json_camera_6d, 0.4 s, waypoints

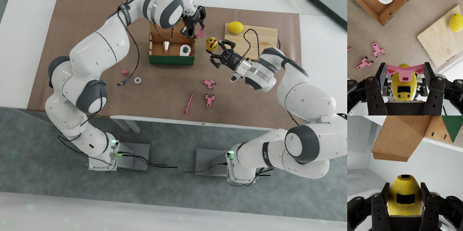R 186 -344 1062, -78 -61 17, -60 79 12, 56. L 115 -396 1012, 38 18 91, 62 -78 -11, 61. Camera 1182, 1 -26 -97
{"right": {"position": [0.186, -0.344, 1.062], "rotation": [0.207, 0.013, 0.978, -0.596, 0.795, 0.116], "gripper": 0.056}, "left": {"position": [0.115, -0.396, 1.012], "rotation": [-0.688, -0.604, 0.402, 0.620, -0.777, -0.107], "gripper": 0.061}}

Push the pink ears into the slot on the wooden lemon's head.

{"right": {"position": [0.186, -0.344, 1.062], "rotation": [0.207, 0.013, 0.978, -0.596, 0.795, 0.116], "gripper": 0.016}, "left": {"position": [0.123, -0.388, 1.010], "rotation": [-0.678, -0.604, 0.418, 0.625, -0.774, -0.104], "gripper": 0.021}}
